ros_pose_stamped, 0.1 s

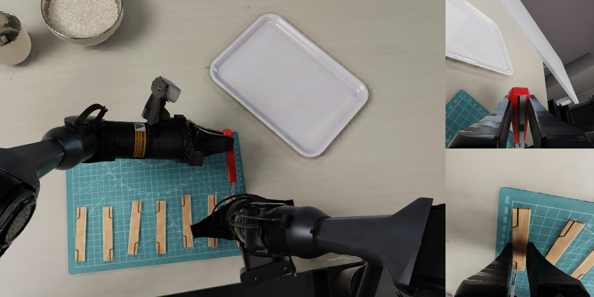R 152 -139 17, 23 0 -97, -9 100 -2, 14. L 268 -128 82, -8 -97 -22, -62 -13 77, 16. Camera -2 -1 850, 31 -15 -94, -16 -98 10
right_pose: {position: {x: 0.1524, y: -0.1386, z: 0.0166}, orientation: {x: -0.045, y: 0.992, z: -0.004, w: 0.115}}
right_gripper: {position: 0.0135}
left_pose: {position: {x: 0.2676, y: -0.1277, z: 0.0821}, orientation: {x: 0.730, y: -0.283, z: 0.177, w: 0.597}}
left_gripper: {position: 0.0164}

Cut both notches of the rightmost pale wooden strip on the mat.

right_gripper: {position: 0.0000}
left_pose: {position: {x: 0.2753, y: -0.1254, z: 0.0810}, orientation: {x: 0.733, y: -0.286, z: 0.180, w: 0.591}}
left_gripper: {position: 0.0000}
